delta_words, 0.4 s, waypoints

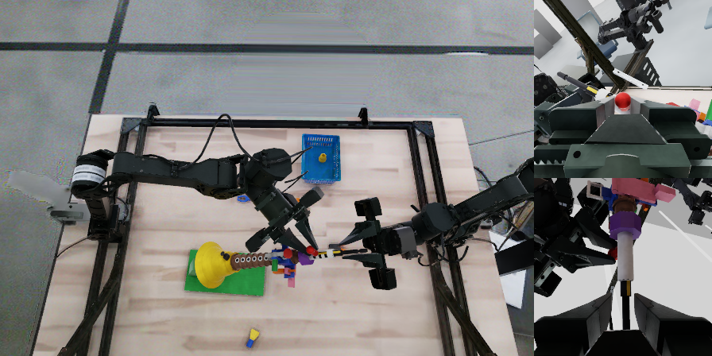R 159 750 184, -90 -34 -29, 18 32 -93, 23. L 86 755 189, 65 26 -72, -72 53 -45, 16. Camera 1045, 0 91 42, 100 0 0

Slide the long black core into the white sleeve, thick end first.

R right 1 up 1 near 2 ccw 1 open 1 L left 1 away 1 tipaway 0 open 12
